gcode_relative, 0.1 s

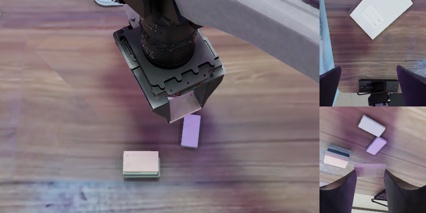R 229 -59 83, -2 -1 -100, 45 -89 0, 41. L 274 359 306, 45 1 -89, 3 -100 0, 87. Camera 0 -28 708, 34 -1 -94, 1 -100 1

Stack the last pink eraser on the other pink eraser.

T1 G91 G1 X-9.4 Y8.4 Z-3.4 A0.2 B0.0 C-3.7 S31.6
